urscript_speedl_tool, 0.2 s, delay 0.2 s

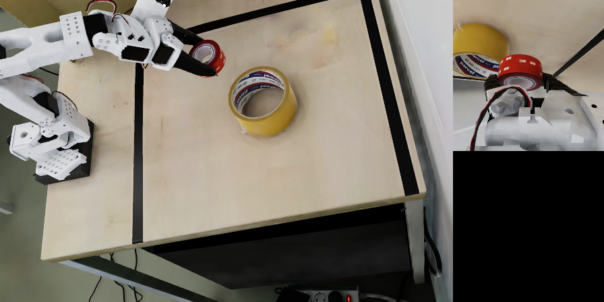R -236 545 433, 60 78 20, -32 0 95, 51. Camera 637, -31 85 42, 94 34 0

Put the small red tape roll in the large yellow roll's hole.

speedl(in_tool([-0.025, -0.040, 0.029, 0.09, 0.00, 0.11]), a=5)
rq_move(170)
